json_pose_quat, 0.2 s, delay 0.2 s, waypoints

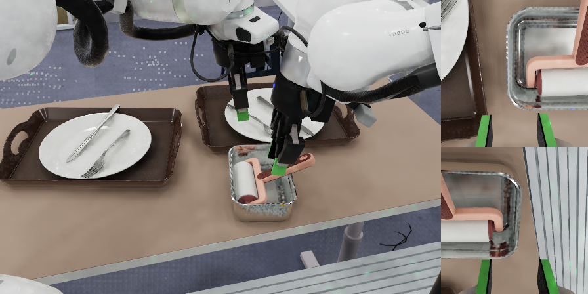R 233 -43 157, 3 14 -99, -98 20 0, 41. L 409 -29 155, -3 -14 -99, -98 20 0, 40. Camera -310 189 632, 77 -19 -61, -23 -97 0
{"right": {"position": [0.233, -0.043, 0.157], "rotation": [0.057, -0.629, 0.774, 0.044], "gripper": 0.041}, "left": {"position": [0.409, -0.029, 0.155], "rotation": [0.055, 0.631, -0.773, 0.047], "gripper": 0.040}}

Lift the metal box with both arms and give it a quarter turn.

{"done": true}
